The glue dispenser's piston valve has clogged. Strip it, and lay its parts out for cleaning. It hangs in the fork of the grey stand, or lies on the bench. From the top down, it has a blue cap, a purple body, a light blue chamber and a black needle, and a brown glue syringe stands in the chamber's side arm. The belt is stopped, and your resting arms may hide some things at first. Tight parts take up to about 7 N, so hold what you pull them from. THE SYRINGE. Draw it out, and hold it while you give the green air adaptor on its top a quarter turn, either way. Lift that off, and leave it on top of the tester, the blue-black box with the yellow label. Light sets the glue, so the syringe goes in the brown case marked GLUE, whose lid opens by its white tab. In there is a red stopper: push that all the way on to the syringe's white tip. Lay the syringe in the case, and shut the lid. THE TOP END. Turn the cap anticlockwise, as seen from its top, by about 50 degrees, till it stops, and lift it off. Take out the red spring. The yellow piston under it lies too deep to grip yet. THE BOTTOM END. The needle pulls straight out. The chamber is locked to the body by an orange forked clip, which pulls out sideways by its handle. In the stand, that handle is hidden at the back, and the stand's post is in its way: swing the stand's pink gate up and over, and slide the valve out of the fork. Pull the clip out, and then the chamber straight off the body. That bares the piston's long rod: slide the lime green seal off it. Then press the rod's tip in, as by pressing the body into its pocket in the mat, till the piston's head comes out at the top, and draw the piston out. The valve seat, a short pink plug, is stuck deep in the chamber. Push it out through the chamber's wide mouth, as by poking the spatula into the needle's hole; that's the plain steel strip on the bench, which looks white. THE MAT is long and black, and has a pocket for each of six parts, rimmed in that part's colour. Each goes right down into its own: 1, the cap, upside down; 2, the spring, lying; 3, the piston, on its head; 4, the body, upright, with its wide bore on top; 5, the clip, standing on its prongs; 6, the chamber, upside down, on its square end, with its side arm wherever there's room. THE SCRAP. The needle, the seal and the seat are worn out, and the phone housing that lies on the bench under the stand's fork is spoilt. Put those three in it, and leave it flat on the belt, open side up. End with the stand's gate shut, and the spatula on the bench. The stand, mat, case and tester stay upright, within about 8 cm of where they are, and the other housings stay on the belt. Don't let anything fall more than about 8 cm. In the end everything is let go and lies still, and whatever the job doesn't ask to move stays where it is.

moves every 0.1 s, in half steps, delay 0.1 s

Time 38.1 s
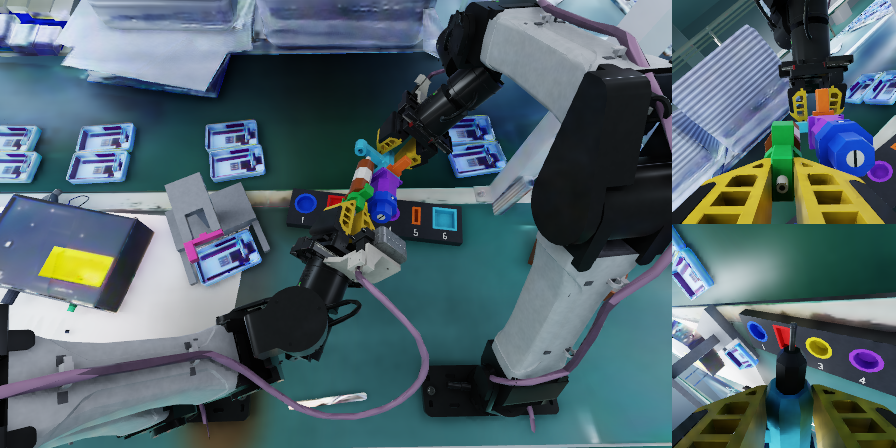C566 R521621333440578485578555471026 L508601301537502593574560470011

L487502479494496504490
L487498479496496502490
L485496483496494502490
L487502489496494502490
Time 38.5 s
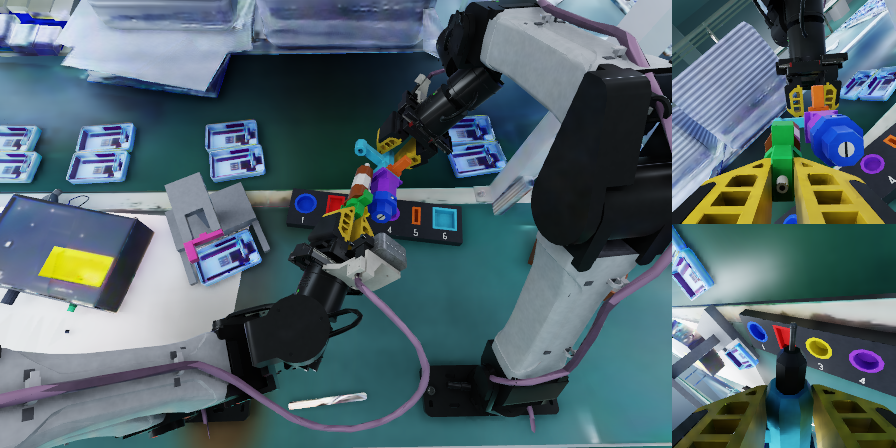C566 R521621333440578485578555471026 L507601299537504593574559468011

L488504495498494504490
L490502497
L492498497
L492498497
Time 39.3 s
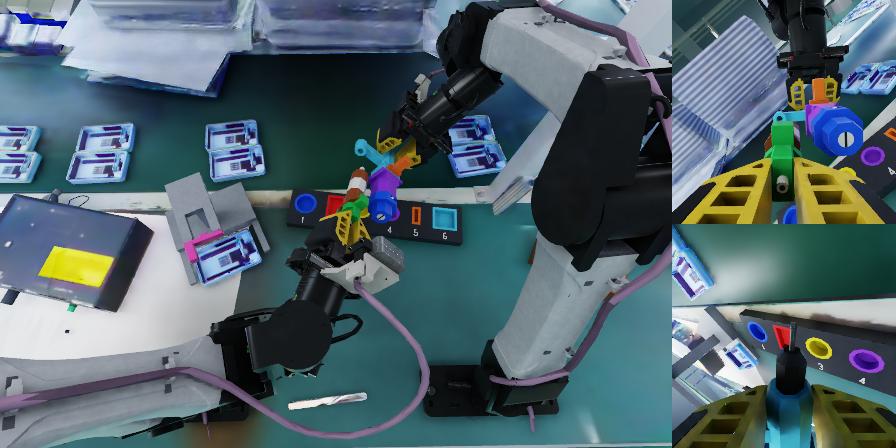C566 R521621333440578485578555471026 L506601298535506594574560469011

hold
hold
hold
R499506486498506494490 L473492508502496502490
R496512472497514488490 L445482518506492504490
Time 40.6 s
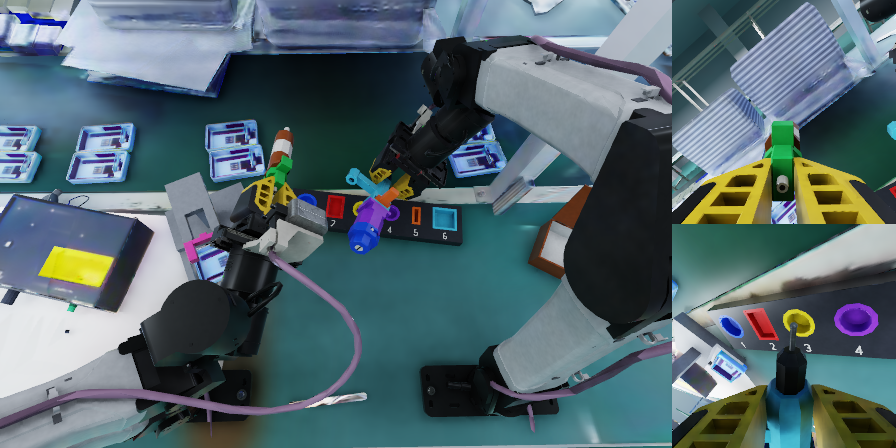C566 R520624321450586490580541455026 L482590304518495598579560488011

R504528468502526474490 L440496522504498524490
R505522478501522480490 L461496513503502518490
R505520482501524480490 L467494514503504518490
R507524482501526478490 L465498518501504520490
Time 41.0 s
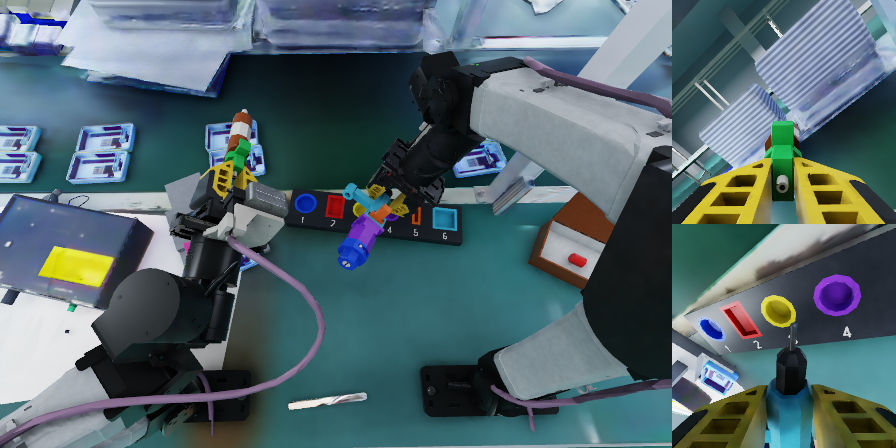C566 R520626314457590493579533447026 L471586307511492599577564497011

R506528470502528474490 L444488522505500518490
R506522476501522478490 L463486516505504512490
R508524472502528474490 L498490506503512510490
R508528464502534468490 L524500502499516510490
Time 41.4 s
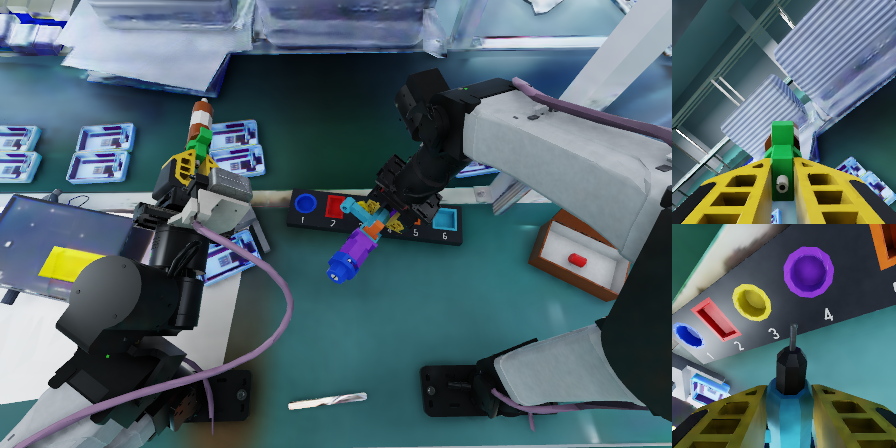C566 R519628308466594495575524438026 L459585310505490599573569503011

R507536448501540462490 L526496500500514506490
R508536442501544460490 L518492501502510504490
R513536449503546460490 L514490501502508504490
R517534455503546462490 L512490501502508504490
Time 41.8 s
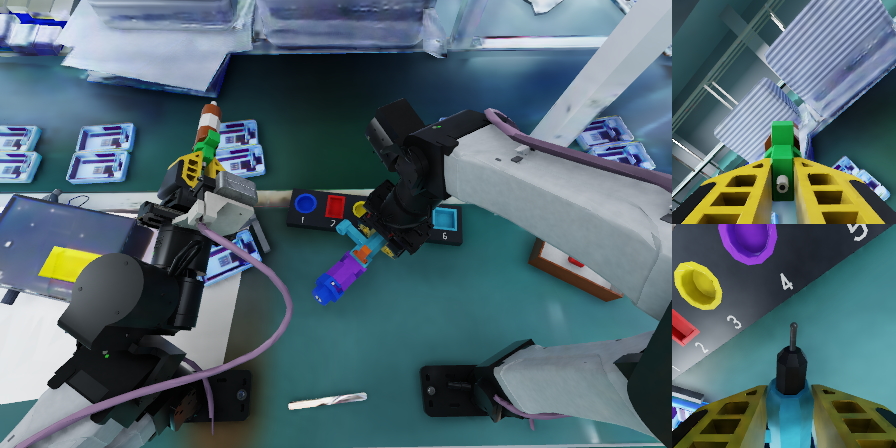C566 R518632297482598496569510428026 L461586310509492599571570499011

R518526477506536470490 L510490501502506502490
R517522487508532476490 L508488501
R517520491507526478490 L504488500
R515528493507520482490 L500488500
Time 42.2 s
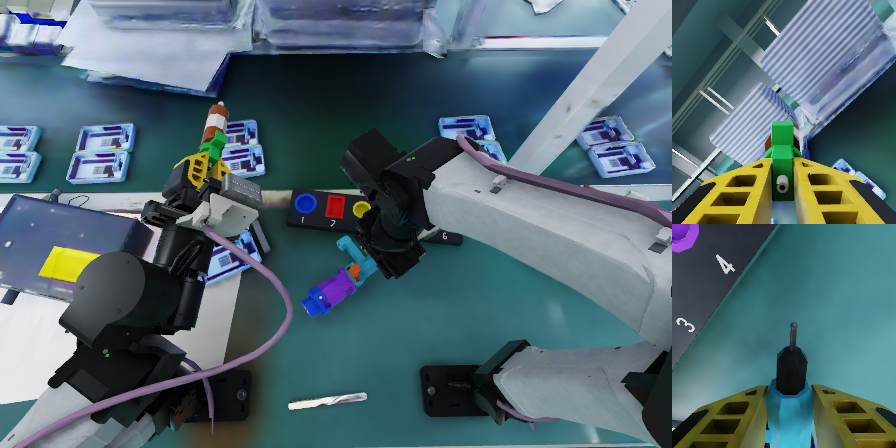C566 R518635292491600497559503419026 L463586310512492599570571497011

R512534497507514484490 L498492500
R514536503507510488490 L498496500
R511534509507506490490
R509532511507504490490
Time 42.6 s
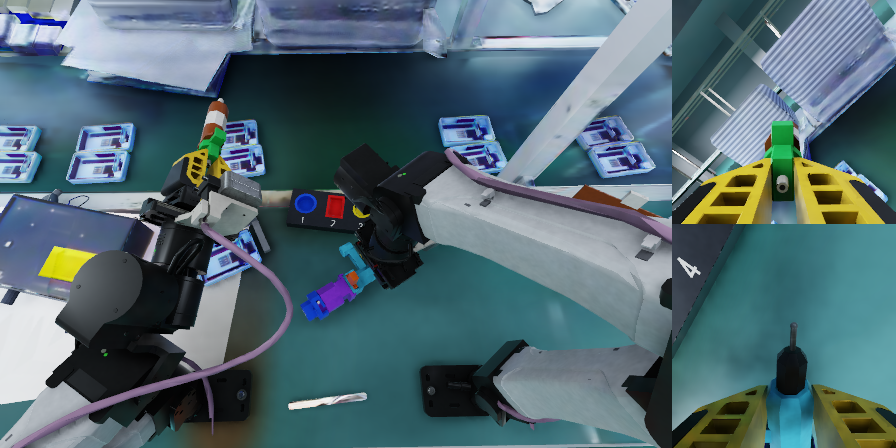C566 R518638290495600498554501416026 L463585310512491599570571498011

R509534513507502490490
R509536511505502490490
R511538509505500490490
R511534509505500490490
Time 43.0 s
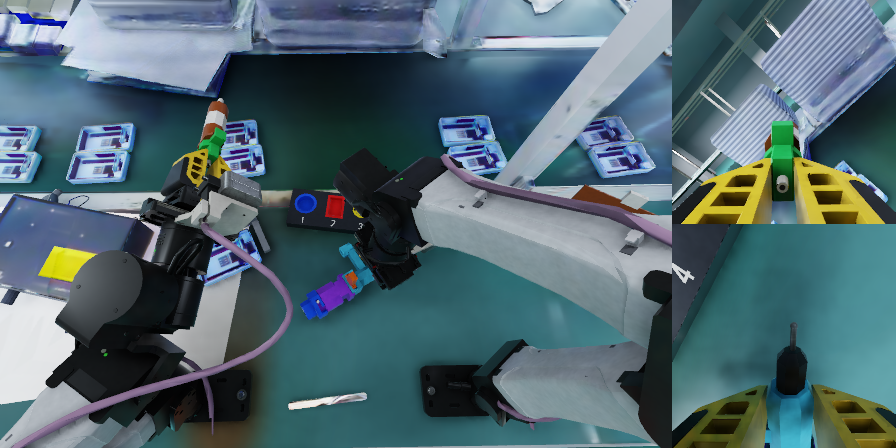C566 R518640290495600498553501415026 L463585310512491599570571498011

R512528507505500490490
R511522509505500490490
R511520509505500490490
R512518507505500490490
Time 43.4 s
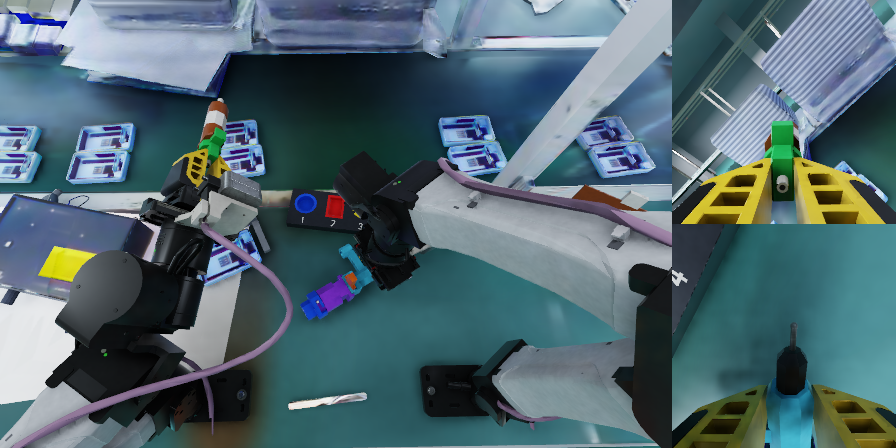C566 R518641290495600498553502415026 L463585310512491599570571498011

R512518507505500490490
R510516505503500492490
R508510503
R504504502
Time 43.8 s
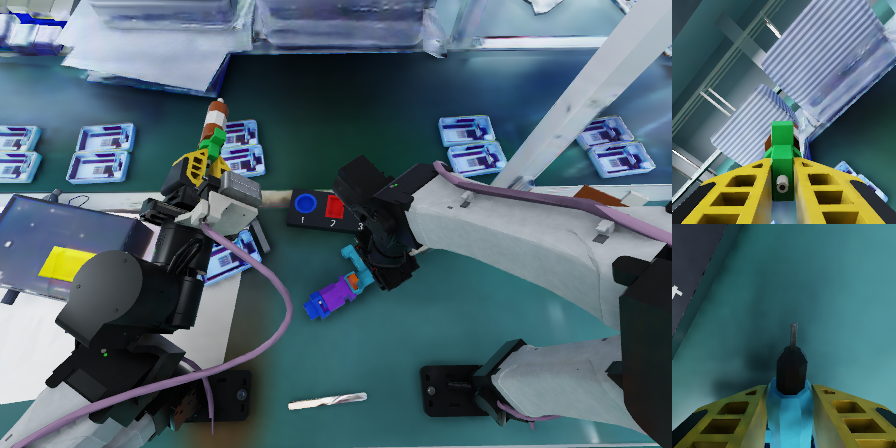C566 R519643291498600499553501415026 L463585310512491599570571498011

hold
hold
hold
R500500500500500500518
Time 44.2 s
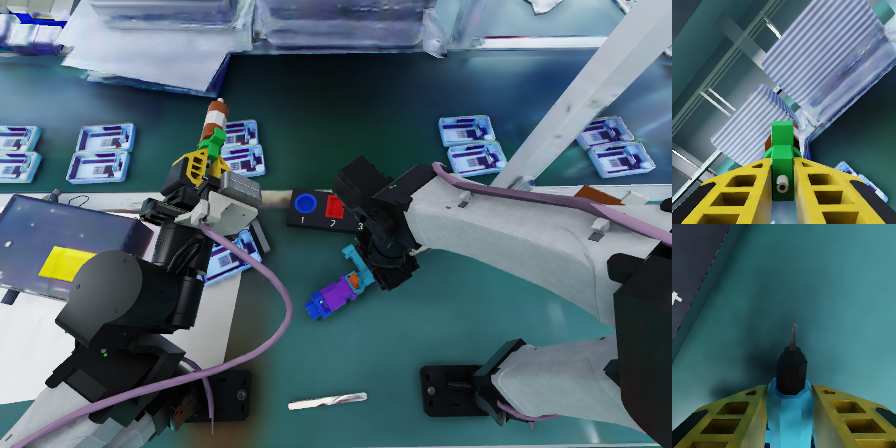C566 R519644291499600500553501415026 L463585310512491599571571498011

R500500500500500500518
R500500500500500500515
hold
hold
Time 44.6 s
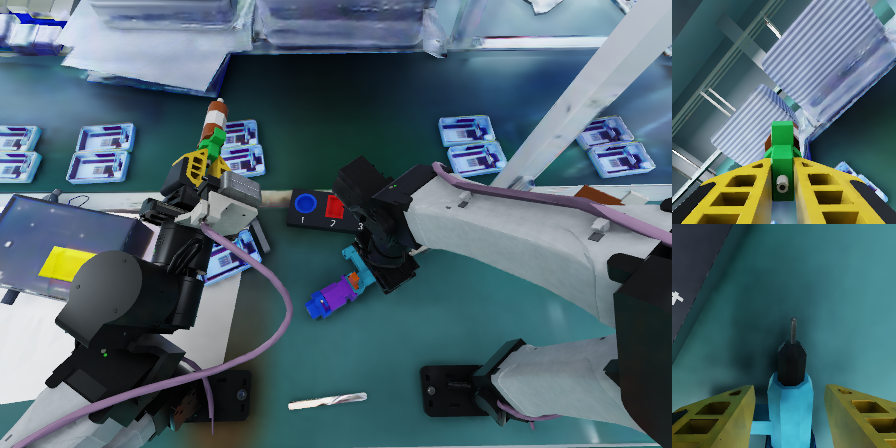C566 R519644291499600500553501415043 L463585310512491599571571498011

hold
R506460500
R512422503
R530418508500490500500
R543434511502482500500
